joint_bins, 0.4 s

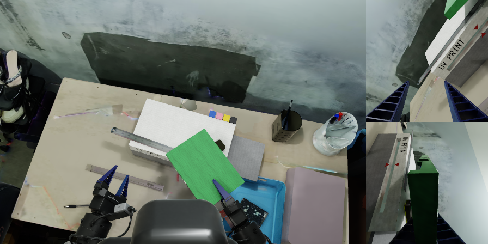R joints 32 -51 33 -123 149 34 -16, 262 -144 193, 83 56 1, -1 0 100, 19. L joints 41 28 -16 -134 -23 -6 111, 302 159 187, 91 -40 -12, -32 -48 -81, 62. Camera 76 -23 1221, 36 -2 -93, -2 -100 2

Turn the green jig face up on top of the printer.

95 130 138 125 127 99 132 0 129 136 131 132 119 107 138 148
